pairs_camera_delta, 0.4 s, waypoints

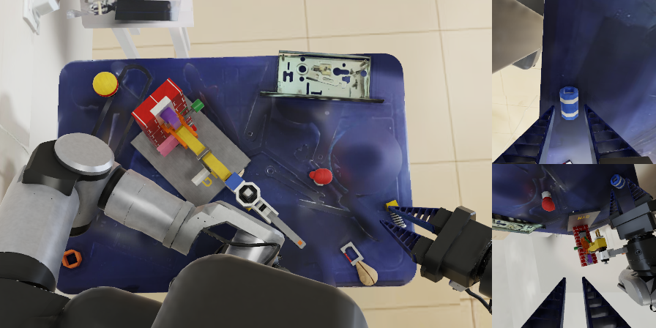R 221 82 938, -73 -33 60, -61 72 -34, 24. L 16 186 1120, 0 19 98, -22 -96 18, 41. Camera 1166, 0 -18 -98

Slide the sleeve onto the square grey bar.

R: position x=+0 y=+0 z=+0 grip=+1 | L: position x=+1 y=+2 z=+15 rotation rx=+0.1 ry=+0.0 rz=-0.2 grip=+1
